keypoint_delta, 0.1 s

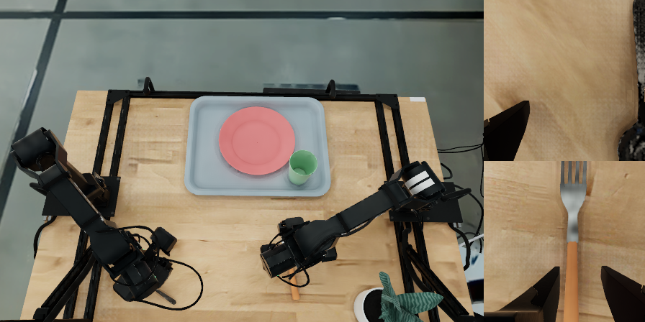R 145 976 145, -1 100 2, 99 1 14, 29. L -225 989 122, 22 98 -3, -57 10 -81, 80. Camera 1043, 0 92 40, 100 0 0

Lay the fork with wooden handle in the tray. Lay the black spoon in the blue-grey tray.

R498509495496500498505500499 L495504488497498498492505491
